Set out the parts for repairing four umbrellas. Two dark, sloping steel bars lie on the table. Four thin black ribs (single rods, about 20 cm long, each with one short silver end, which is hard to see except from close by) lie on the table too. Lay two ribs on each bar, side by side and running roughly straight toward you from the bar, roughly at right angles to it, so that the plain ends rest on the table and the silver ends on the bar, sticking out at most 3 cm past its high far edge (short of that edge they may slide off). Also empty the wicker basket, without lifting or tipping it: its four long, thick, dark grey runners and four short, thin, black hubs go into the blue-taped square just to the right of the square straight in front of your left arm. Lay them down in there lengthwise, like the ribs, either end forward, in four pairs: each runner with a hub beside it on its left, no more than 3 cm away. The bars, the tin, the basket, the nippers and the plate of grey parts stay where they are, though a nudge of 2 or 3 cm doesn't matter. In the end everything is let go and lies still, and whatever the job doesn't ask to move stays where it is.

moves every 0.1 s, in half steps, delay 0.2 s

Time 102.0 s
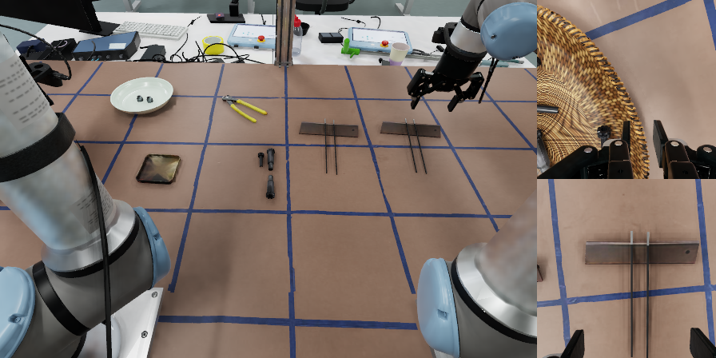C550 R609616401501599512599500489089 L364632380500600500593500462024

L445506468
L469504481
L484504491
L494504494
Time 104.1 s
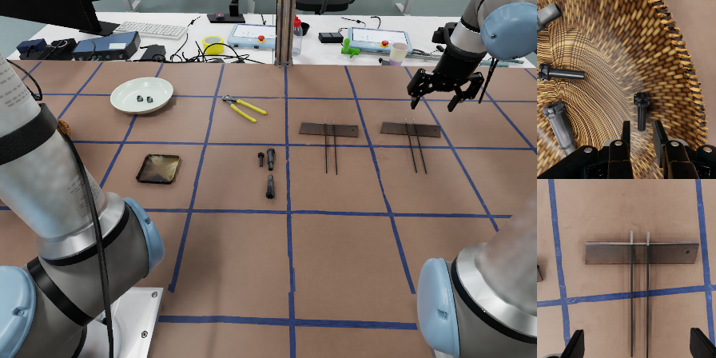C550 R609616401501599512599500489089 L353640374500600500591500459024

L500536500
L500528500
L500518500500498500482
L500510500500498500482
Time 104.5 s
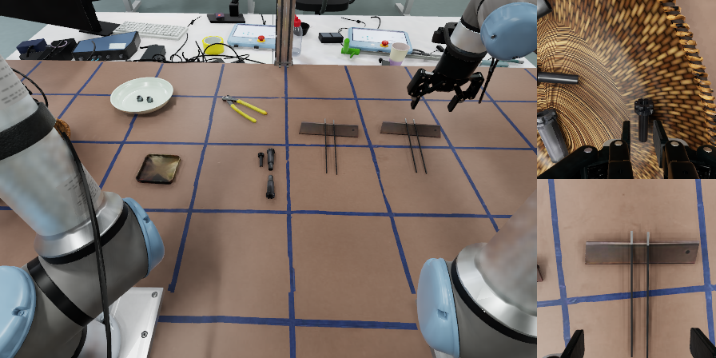C550 R609616401501599512599500489089 L353645374500600500591500459024

L500506500500498500482
hold
L500454500
L500408500
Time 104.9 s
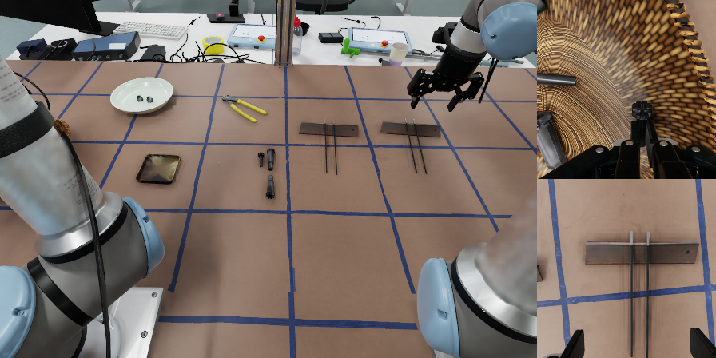C550 R609616401501599512599500489089 L353646374500600500592500460008

L522368499
L544340498
L580344495
L610352494
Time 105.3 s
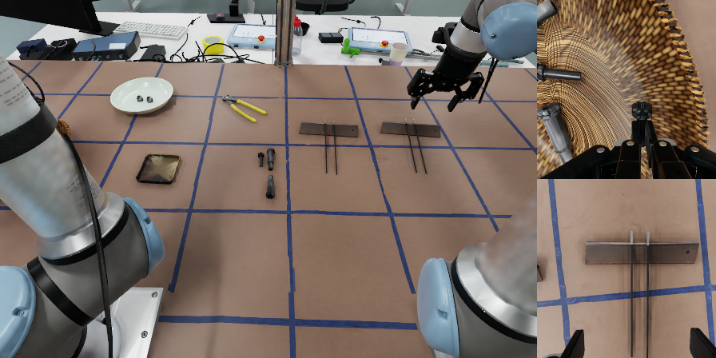C550 R609616401501599512599500489089 L355636374500600500592500460008

L594390494
L570426495
L540458496
L520478497
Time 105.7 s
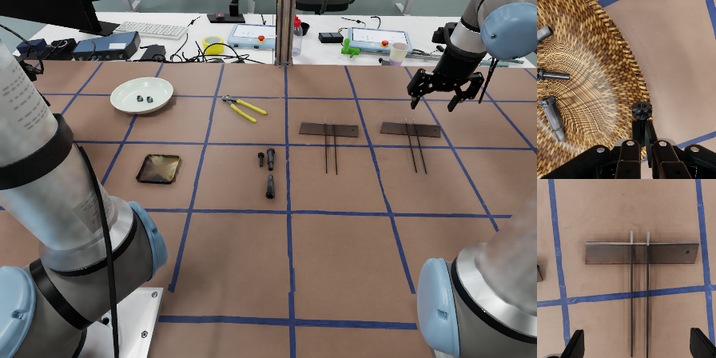C550 R609616401501599512599500489089 L366620374500600500592500460008

L510488500
L504494500
hold
hold
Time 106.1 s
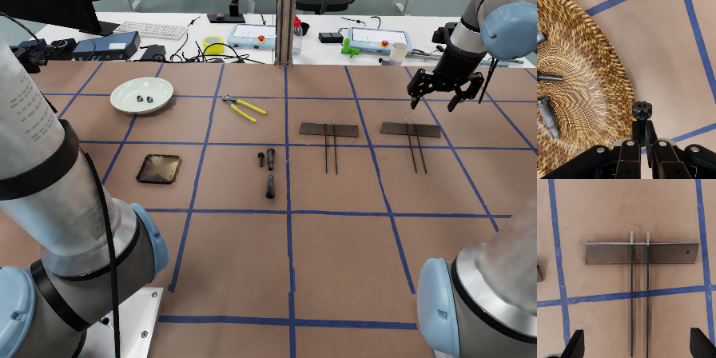C550 R609616401501599512599500489089 L368618373500600500592500460008

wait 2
L502502504
L516504511
L539508522500498500500
L568514537500494500500
L600518550500490500500
L630524559500488500500
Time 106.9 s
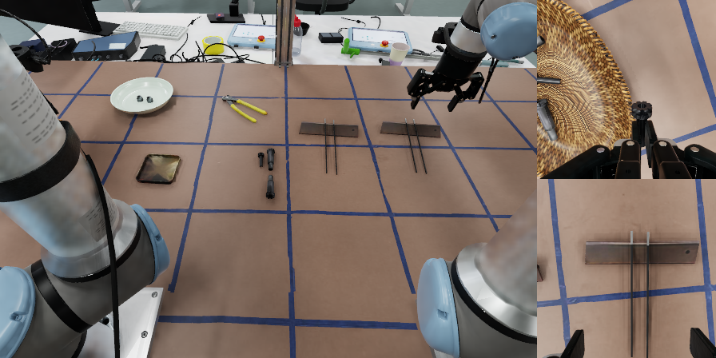C550 R609616401501599512599500489089 L371618375500600500592500460008

L663530564500486500500
L691534564500484500500
L717538559500482500500
L740542550500480500500
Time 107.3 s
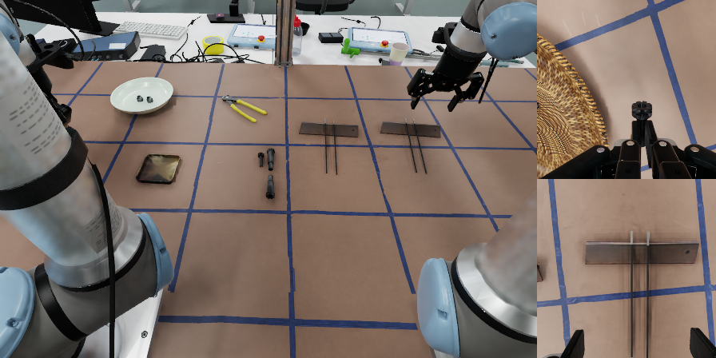C550 R609616401501599512599500489089 L388620383500600500594500465008

L758544536500478500500
L703534520500482500500
L710536508500482500500
L720536491500482498500
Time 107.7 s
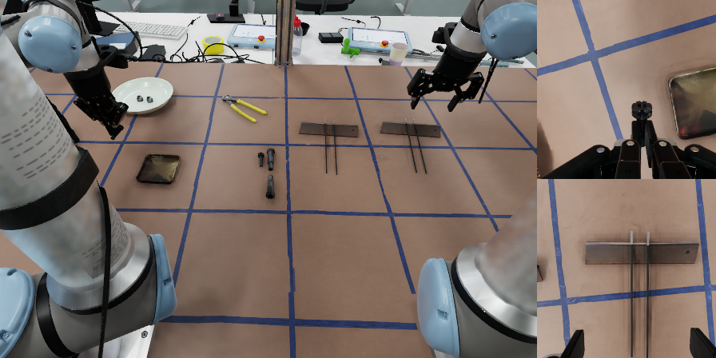C550 R609616401501599512599500489089 L416625389500600501596500473008

L743540476498480498500
L761544458498480498500
L703536462498484500500
L700536446500484500500
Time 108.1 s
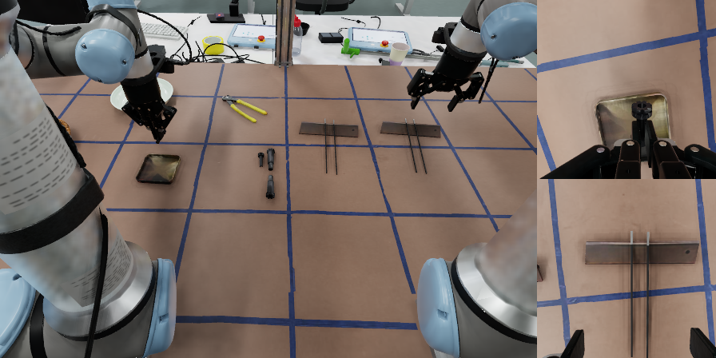C550 R609616401501599512599500489089 L447629387500600500598500482008

L696536434500484500500
L703536420500482500500
L700536408500482500500
L688536402498482500500
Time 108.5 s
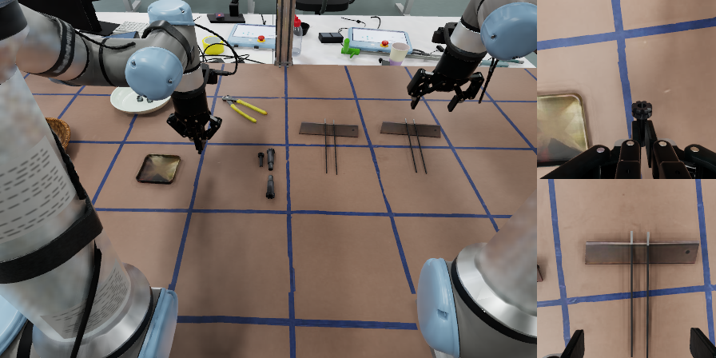C550 R609616401501599512599500489089 L468633382500600500599500488008

L666532401498484500500
L640530408498486500500
L611524421500490500500
L580518441500492500500
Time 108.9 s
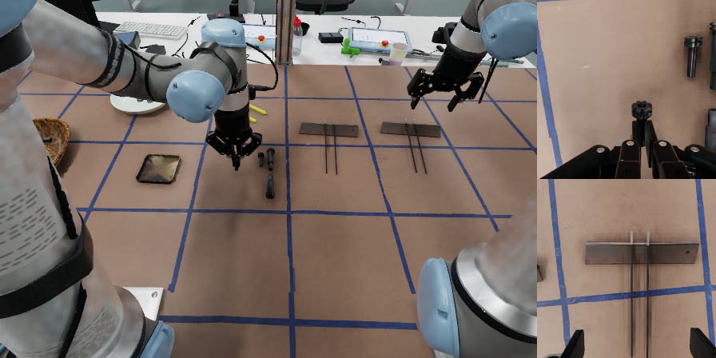C550 R609616401501599512599500489089 L490637371500600500600500495008

L551512462
L527508477
L514506487
L506504494
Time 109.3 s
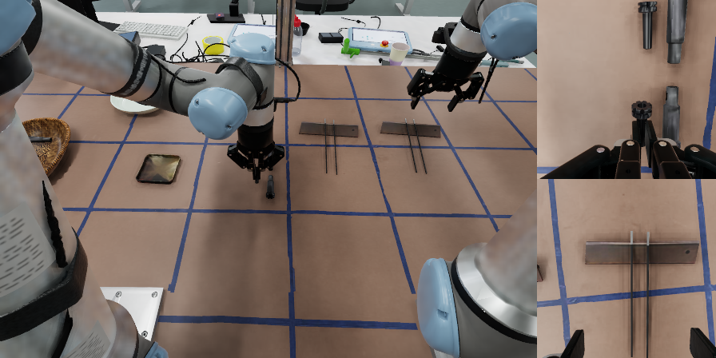C550 R609616401501599512599500489089 L499638364500600500600500498008

L502504496
L500504498
L500504498
hold
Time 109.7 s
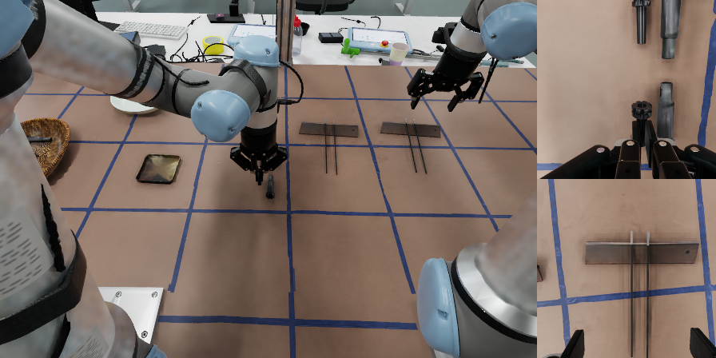C550 R609616401501599512599500489089 L500639363500600500600500498008

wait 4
L500510500
L500522500
L500534498
L500542498
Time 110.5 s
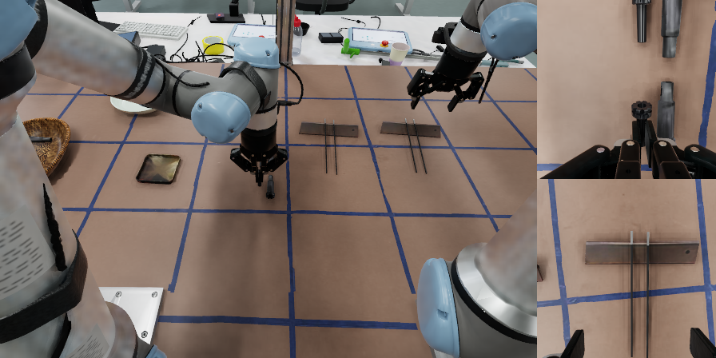C550 R609616401501599512599500489089 L500640363500600500600500498008

L500544498
L500536498
L500528498
L500518500500500500505
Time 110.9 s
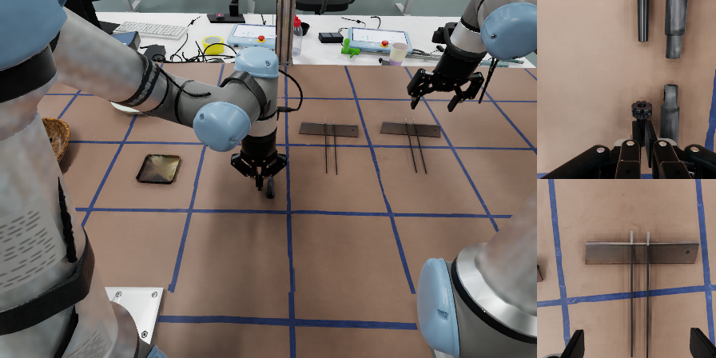C550 R609616401501599512599500489089 L500644363500600500600500498008

L500512500500500500505
L500506500500500500505
L500504500500500500505
L500454500
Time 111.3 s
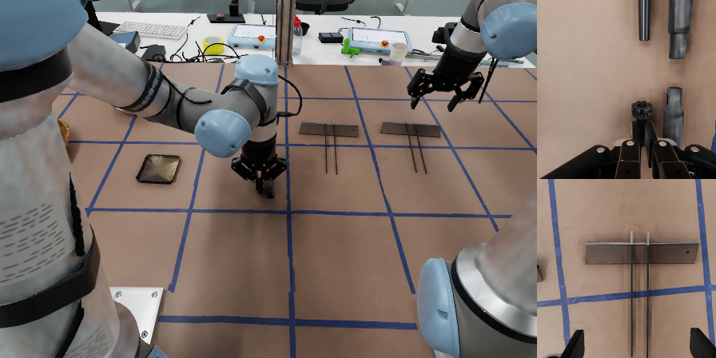C550 R609616401501599512599500489089 L500647363500600500600500498012

L500406500
L480374503
L462356510
L432368513500500500519
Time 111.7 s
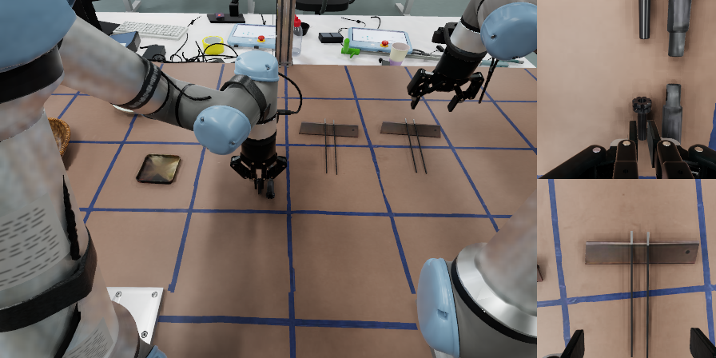C550 R609616401501599512599500489089 L500641363500600500600500498013

L409382516500500500519
L422416513500500500519
L444446510500500500519
L466468507500500500505
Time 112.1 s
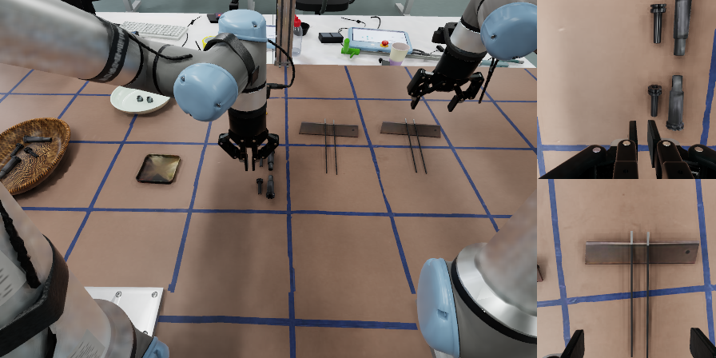C550 R609616401501599512599500489089 L491626364500600499600500498027

L484482505
L492490504
L496492502
L498496502
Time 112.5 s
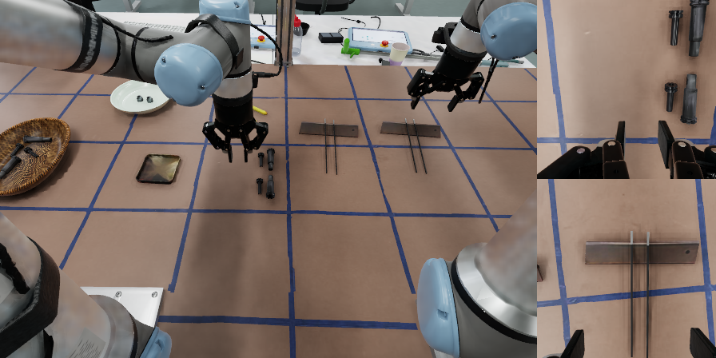C550 R609616401501599512599500489089 L488623364500600499600500498032

hold
hold
hold
hold
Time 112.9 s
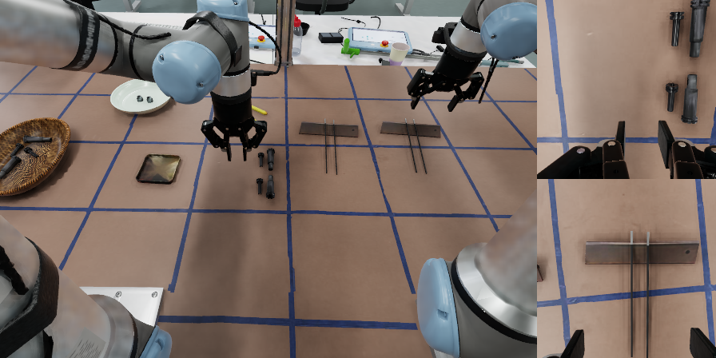C550 R609616401501599512599500489089 L487622365500600499600500498032

L496502504
L481502519
L456504542500502500500
L423506569
L386508593500506500500
L348510614500508500500
L309512626500510500500
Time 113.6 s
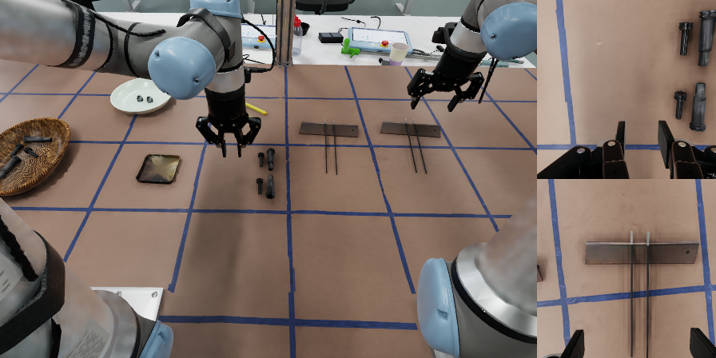C550 R609616401501599512599500489089 L479622372500600500600500497032

L269516631500510500500
L312512600500508500500
L286516595500508500500
L255518586500510500500
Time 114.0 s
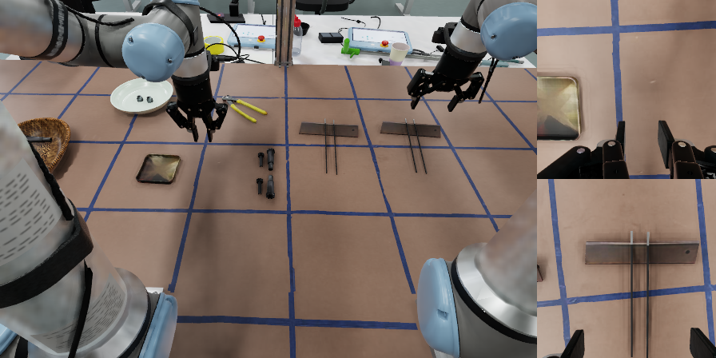C550 R609616401501599512599500489089 L455624387500600500600500493032

L300514564500508500500
L262516558500508500500
L232520543500510500500
L281516531500508500500
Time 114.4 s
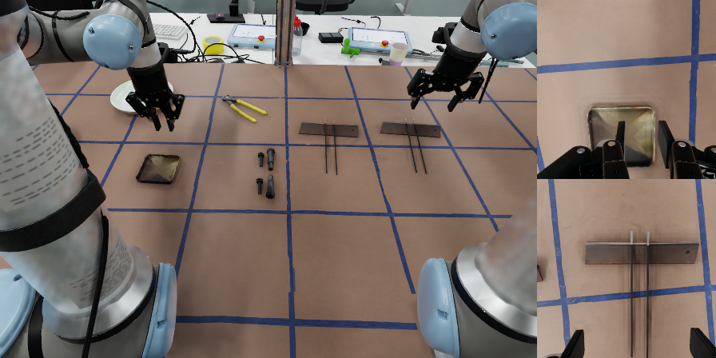C550 R609616401501599512599500489089 L432625395500600500600500490032

L248520516500508500500
L226522497500510500500
L279518491500508500500
L255520472500508500500
